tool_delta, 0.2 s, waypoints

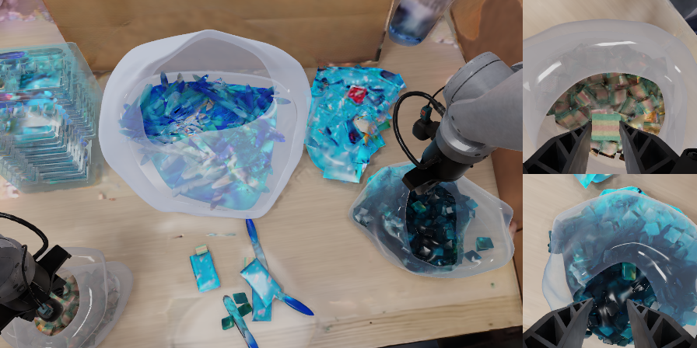R 283 692 339, 0 100 1, 86 -1 51, 25. L -343 739 159, 0 100 1, -56 1 -83, 20. Camera 843, 0 88 47, 100 0 0

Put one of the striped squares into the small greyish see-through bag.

R500500500500500500499 L499501534499500500494
